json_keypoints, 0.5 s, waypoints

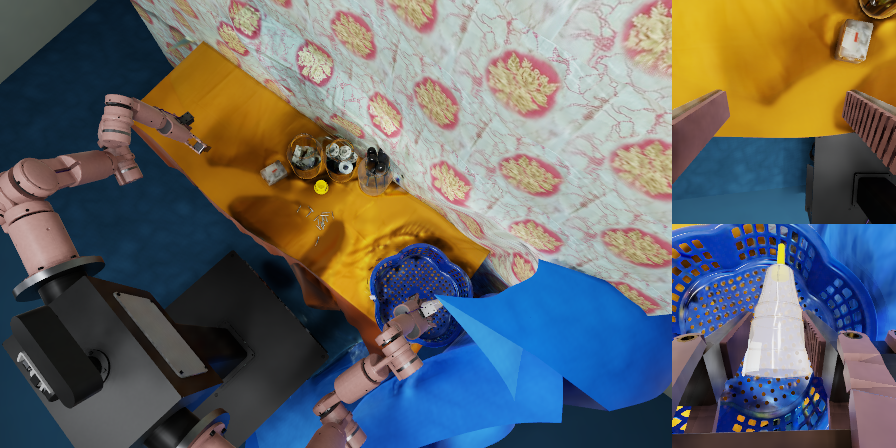R 546 -372 131, 49 -14 -86, -27 -96 0, 39. L 396 439 220, 30 -1 -95, 2 -100 1, 81. Camera 295 -259 1365, 18 19 -96, 73 -69 0
{"right": {"points": [486.7, -355.6, 234.3, 554.0, -344.0, 131.4, 537.9, -400.5, 131.3]}, "left": {"points": [359.4, 439.6, 334.4, 396.7, 387.9, 220.9, 394.9, 489.2, 219.3]}}

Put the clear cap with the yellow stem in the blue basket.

{"right": {"points": [486.6, -360.0, 199.2, 548.5, -366.9, 96.2, 543.1, -386.1, 96.1]}, "left": {"points": [359.3, 439.4, 334.4, 396.7, 387.9, 220.8, 394.9, 489.2, 219.4]}}
